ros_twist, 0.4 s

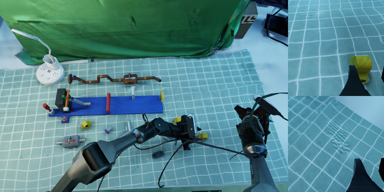R 310 -486 148, 45 -53 -71, -76 -65 0, 28. L 262 -281 60, -2 -87 -50, -100 4 -3, 38. Camera 48 -27 902, 43 -3 -90, -3 -100 2

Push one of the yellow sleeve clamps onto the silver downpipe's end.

right_twist: {linear: {x: 0.000, y: 0.000, z: 0.000}, angular: {x: 0.00, y: 0.00, z: 0.00}}
right_gripper: {position: 0.029}
left_twist: {linear: {x: 0.001, y: -0.052, z: -0.029}, angular: {x: 0.01, y: 0.03, z: 0.06}}
left_gripper: {position: 0.039}
